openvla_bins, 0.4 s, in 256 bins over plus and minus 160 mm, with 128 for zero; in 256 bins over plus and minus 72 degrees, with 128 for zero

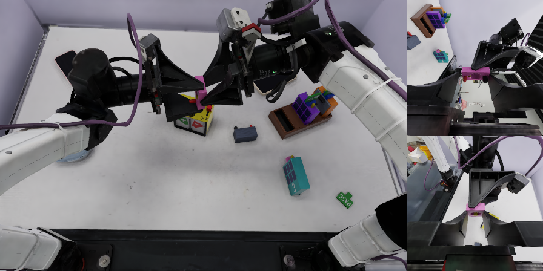R 1 -86 500, -96 26 12, -20 -89 41, 38. L -15 -79 512, 98 -16 12, 4 -43 -90, 78. Camera 698, 3 -44 -90

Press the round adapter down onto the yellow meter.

128 128 128 128 127 128 0 128 128 128 128 128 128 208
